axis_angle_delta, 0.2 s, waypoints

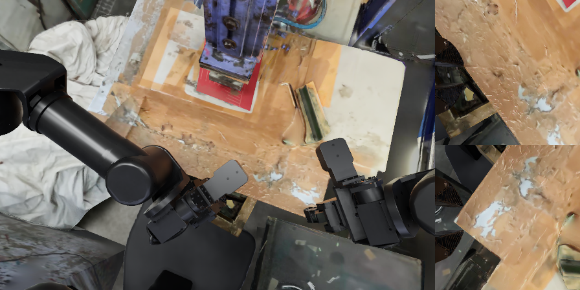R 301 -266 63, -1 0 -100, 62 -79 -1, 32. L 255 -30 21, 28 -19 -94, -55 -83 0, 22. Camera 227 -41 760, 18 6 -98, 36 -93 1

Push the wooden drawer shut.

right gripper: 3.2
left position: -2.4 0.4 -0.8; rotation: 0.02 0.70 0.72 0.7; gripper: 0.0
